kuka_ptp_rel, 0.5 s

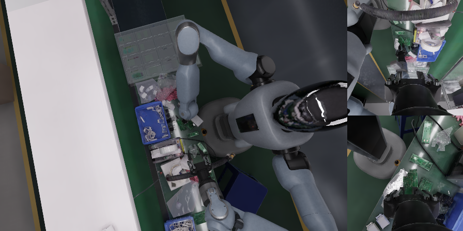R joints -127 -58 66 120 41 -27 -30, 303 -118 18, -5 9 -99, 87 49 0, 25. L joints 80 41 -59 -115 90 -16 -52, 358 50 368, 0 -71 -70, 100 0 0, 45. Camera 436 -23 1200, -4 -13 -99, -96 27 0

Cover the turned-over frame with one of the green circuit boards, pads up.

R: PTP_REL {A1 9.83, A2 4.39, A3 -7.09, A4 3.52, A5 -10.17, A6 11.68, A7 -6.33}
R: GRIP(18.6)
L: GRIP(44.8)
